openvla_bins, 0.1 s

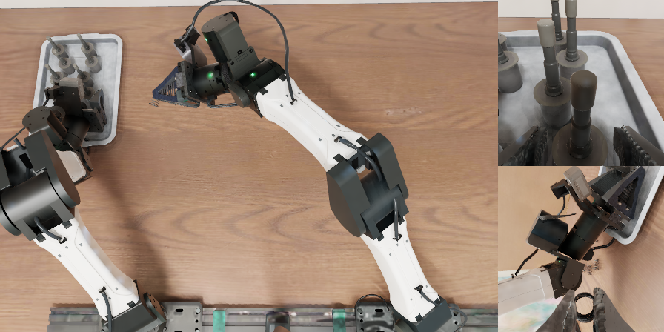R -170 -138 799, -91 17 37, 38 4 92, 14. L -374 -168 970, 7 -79 61, 100 5 -6, 42. Camera 888, -2 -32 -95

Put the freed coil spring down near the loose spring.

128 128 128 128 128 128 0 134 136 115 129 132 131 112
